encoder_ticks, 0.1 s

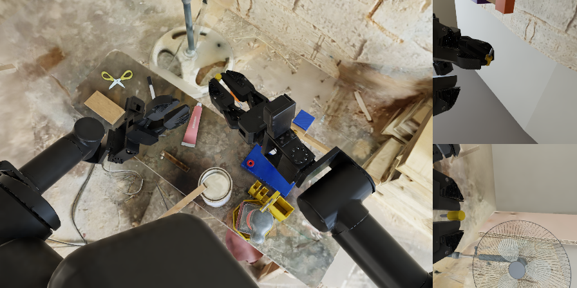R joints -59 -27 81 -101 -56 3 -2, 447 222 450, 33 94 -9, 94 -33 1, 14. L joints 10 38 0 -76 107 58 -75, 359 279 402, 58 -52 63, -31 58 75, 19. Camera 148 18 995, 29 21 -93, 58 -81 0
1381,1746,2968,893,1412,2081,2020,14,2161,2476,2048,1189,3260,2705,1200,19

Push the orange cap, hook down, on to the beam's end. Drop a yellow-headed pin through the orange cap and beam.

1344,1745,2952,925,1382,2156,2064,0,2191,2482,2063,1168,3217,2655,1202,20
